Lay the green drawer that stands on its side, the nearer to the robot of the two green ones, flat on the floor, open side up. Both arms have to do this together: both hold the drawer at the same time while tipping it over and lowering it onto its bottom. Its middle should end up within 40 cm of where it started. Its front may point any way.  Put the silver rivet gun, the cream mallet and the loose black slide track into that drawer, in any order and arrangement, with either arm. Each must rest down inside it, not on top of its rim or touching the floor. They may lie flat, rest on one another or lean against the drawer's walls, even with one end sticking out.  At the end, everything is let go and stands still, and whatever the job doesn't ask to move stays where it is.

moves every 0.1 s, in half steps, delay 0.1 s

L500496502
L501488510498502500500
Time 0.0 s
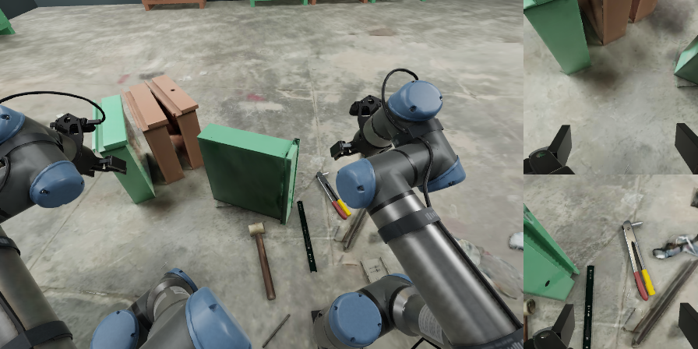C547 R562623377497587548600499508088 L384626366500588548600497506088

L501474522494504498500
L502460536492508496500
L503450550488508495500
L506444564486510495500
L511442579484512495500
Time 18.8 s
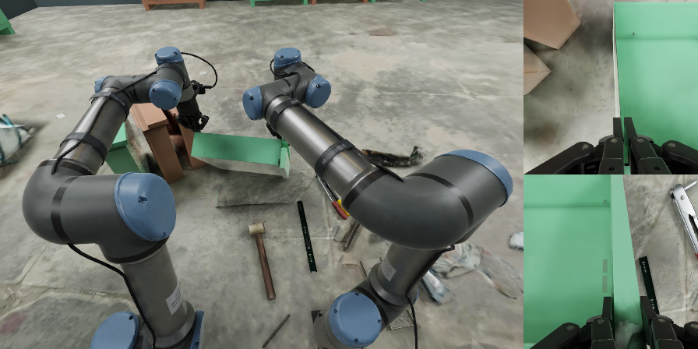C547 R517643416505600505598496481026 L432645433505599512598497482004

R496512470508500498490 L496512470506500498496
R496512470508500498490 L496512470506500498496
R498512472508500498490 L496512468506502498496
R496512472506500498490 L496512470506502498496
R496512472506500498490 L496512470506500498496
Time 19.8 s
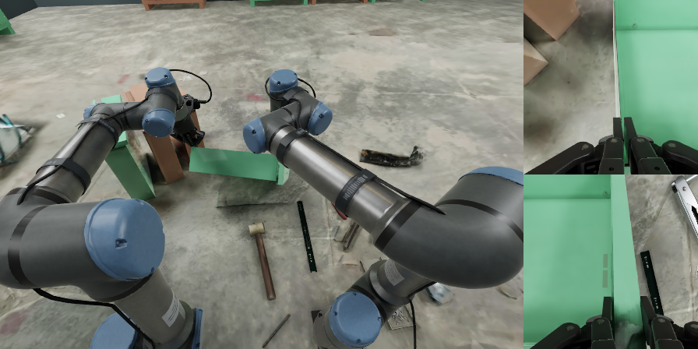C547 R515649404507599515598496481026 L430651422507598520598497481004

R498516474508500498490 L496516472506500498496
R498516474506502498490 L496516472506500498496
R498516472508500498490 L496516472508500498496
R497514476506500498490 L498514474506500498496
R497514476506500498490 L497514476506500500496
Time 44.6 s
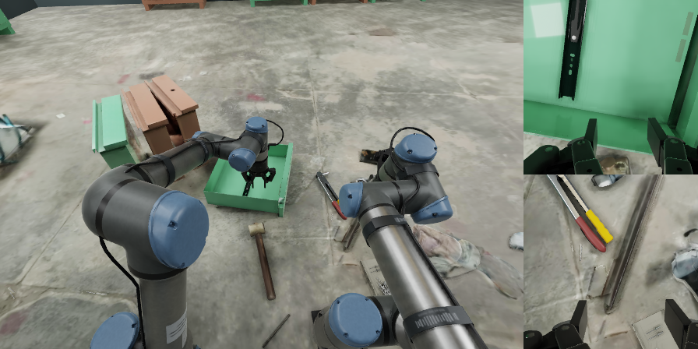C547 R588664365507597525596500472068 L493695399500600500600500502046

L503532310500478500500
L494534327500480500500
L489532353500484500500
L487526387500486500500
L490516429500492500500
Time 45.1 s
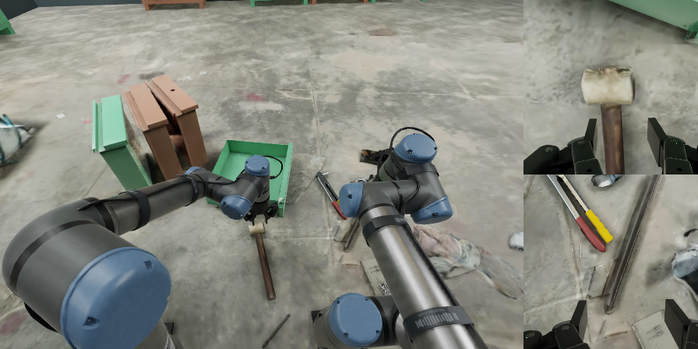C547 R588664365507597525596500472068 L492702362500600500599500517046

L496506468
L500502492
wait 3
R500502508
R494506526496494500500
R489514553492486498500
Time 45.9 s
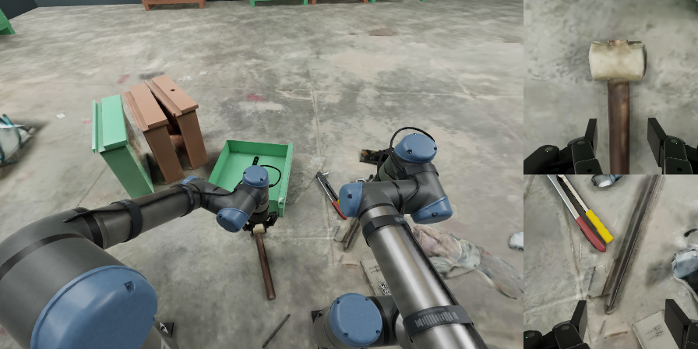C547 R588665366507597525596500472068 L491703358500600500598500519046

R483522581488478497500
R480536603488472497500
R475552621486468499500
R472570631484464499500
R468590636482462499500
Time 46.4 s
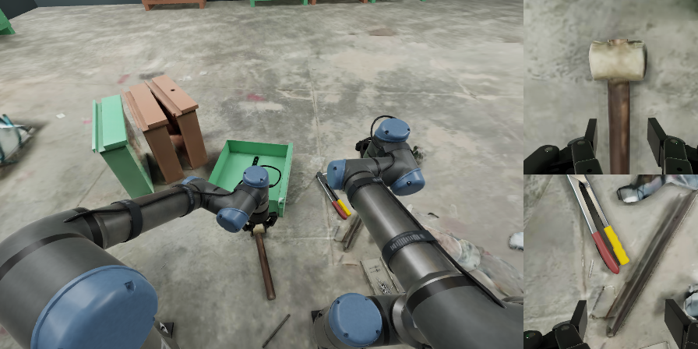C547 R583674389504599515600497494068 L491703358500600500598500519046

R468606634484462499500
R466620626484462501500
R469624614486466501500
R472622597486468503500
R475610577490474501500
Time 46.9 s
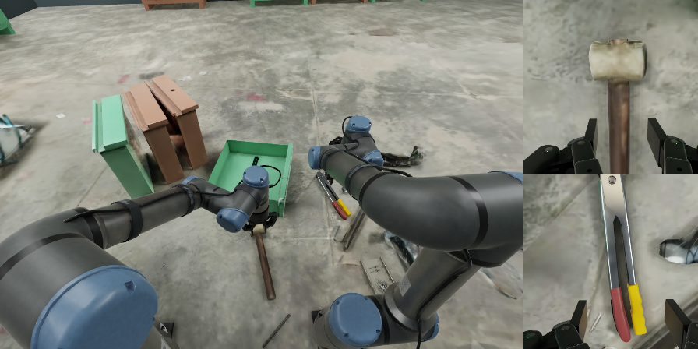C547 R576700417501600504597498523068 L491703358500600500598500519046

R483590555492480502500
R488558533494488502500
R495526516498494502500
R498506506
R502500500
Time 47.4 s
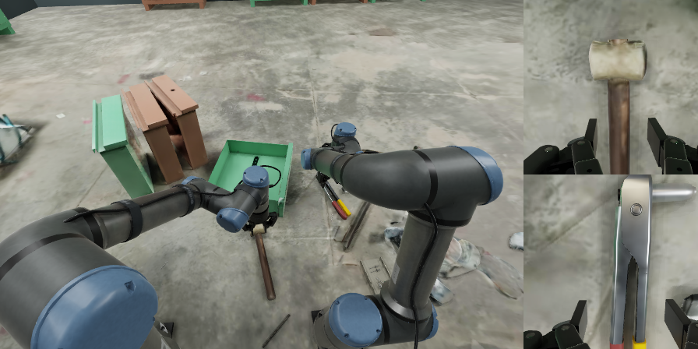C547 R574713424500600500595500532068 L491703358500600500598500519046

hold
hold
R504504500500502500500 L500512498500500500512
R506508498 L500524496500500500512
R508514498500506500500 L502532496500500500512
